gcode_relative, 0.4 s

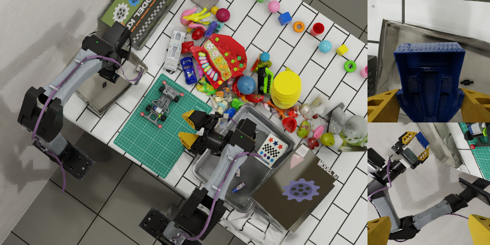R 311 -53 181, -13 96 -25, -56 -28 -78, 76. L 343 238 90, 7 -8 -99, -99 -15 -5, 55. Camera 213 -105 1422, 8 5 -100, 60 -80 1

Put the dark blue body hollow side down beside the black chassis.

T1 G91 G1 X0.0 Y0.0 Z0.0 A0.0 B0.0 C0.0 S75.1
T2 G91 G1 X-5.7 Y-37.1 Z17.0 A-8.6 B-13.1 C1.6 S13.4
